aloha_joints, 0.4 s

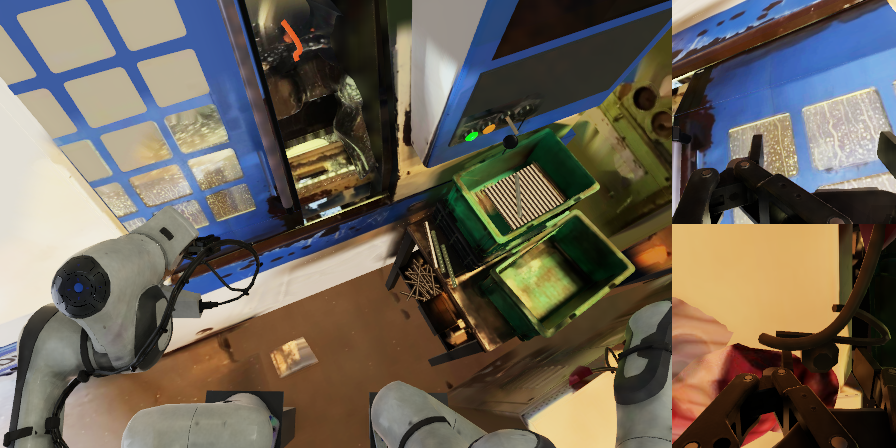R joints -32 -19 -40 -140 -14 124 2, 129 -641 241, 0 0 -100, 91 41 0, 50. L joints 2 -64 7 -161 5 127 5, 351 260 391, 49 0 -87, 2 100 1, 88. Camera 76 -40 1143, 38 2 -93, 1 -100 -1
[0.030, -1.109, 0.126, -2.814, 0.081, 2.223, 0.079, 0.99, -0.564, -0.333, -0.698, -2.437, -0.242, 2.169, 0.030, 0.57]

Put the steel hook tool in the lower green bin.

[0.030, -1.109, 0.126, -2.814, 0.081, 2.223, 0.079, 0.99, -0.570, -0.336, -0.696, -2.432, -0.246, 2.163, 0.033, 0.57]
